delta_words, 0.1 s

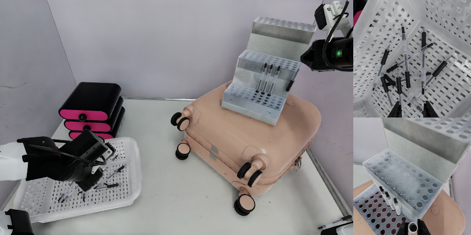R 348 233 517, -13 51 85, 99 -1 16, 9. L -252 567 387, 1 85 53, 74 35 -57, 22. Camera 685, 1 65 76, 100 -2 0

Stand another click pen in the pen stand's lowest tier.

R left 1 down 6 away 5 tipnear 1 ccw 1 tipleft 1 close 9 L left 3 up 1 away 5 tipaway 1 ccw 2 open 1
